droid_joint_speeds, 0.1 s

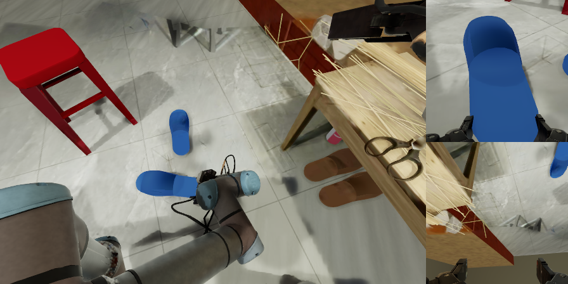R joints 82 -116 82 -113 -83 -4, 433 -200 701, 84 0 -54, 0 100 1, 88. L joints 29 -75 116 -99 -63 37, 396 107 63, 17 63 -76, 96 -26 -1, 78. Camera 159 9 857, 51 3 -86, 1 -100 -3

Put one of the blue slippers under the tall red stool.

[0.00, 0.00, 0.00, 0.00, 0.00, 0.00, 0.00, 0.02, 0.00, 0.00, -0.01, 0.01, 0.02, 0.34]
